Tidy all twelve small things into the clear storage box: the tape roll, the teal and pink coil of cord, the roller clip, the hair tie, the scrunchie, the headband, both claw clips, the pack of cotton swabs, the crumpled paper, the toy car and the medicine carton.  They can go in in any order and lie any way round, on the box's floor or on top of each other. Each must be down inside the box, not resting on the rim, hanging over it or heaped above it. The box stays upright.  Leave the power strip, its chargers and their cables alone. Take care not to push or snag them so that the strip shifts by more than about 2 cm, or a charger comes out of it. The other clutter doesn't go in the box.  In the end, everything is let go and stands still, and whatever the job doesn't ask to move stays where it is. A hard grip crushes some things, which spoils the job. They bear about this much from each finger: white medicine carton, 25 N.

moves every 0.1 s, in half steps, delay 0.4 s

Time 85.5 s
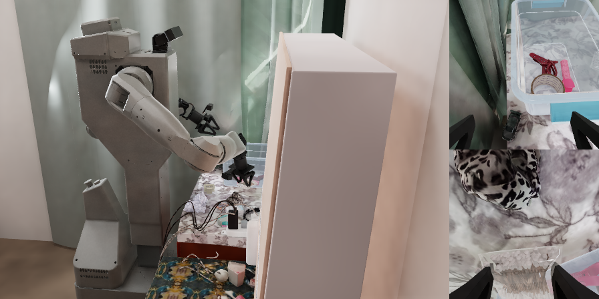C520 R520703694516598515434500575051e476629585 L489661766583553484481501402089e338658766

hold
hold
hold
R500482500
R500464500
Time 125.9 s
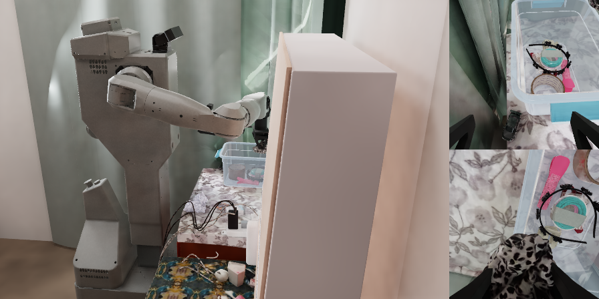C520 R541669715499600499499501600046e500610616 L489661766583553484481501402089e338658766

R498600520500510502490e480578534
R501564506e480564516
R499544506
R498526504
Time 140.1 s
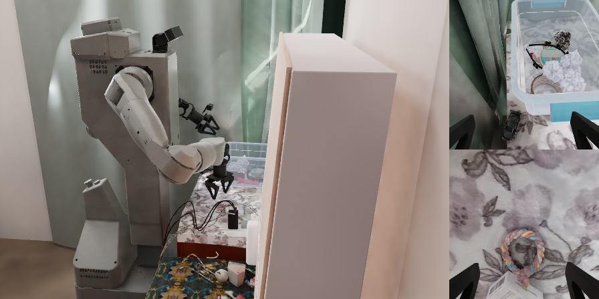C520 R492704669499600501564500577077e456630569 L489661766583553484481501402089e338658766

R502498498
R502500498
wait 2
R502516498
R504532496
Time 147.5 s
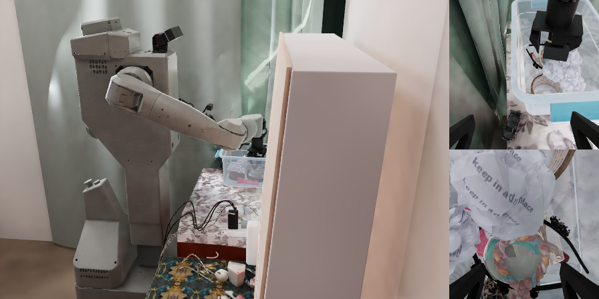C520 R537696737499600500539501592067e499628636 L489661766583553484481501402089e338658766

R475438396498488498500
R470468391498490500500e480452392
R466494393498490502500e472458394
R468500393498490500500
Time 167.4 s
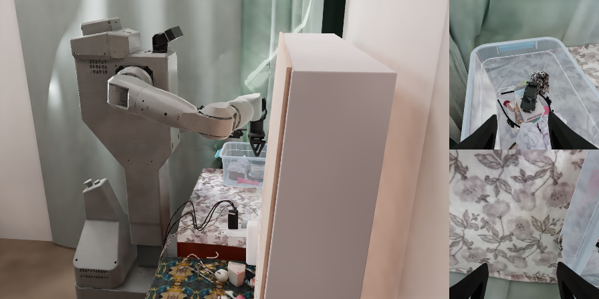C520 R532662688500600499500501600061e489602589 L518661746586540468465500406047e372680777

done
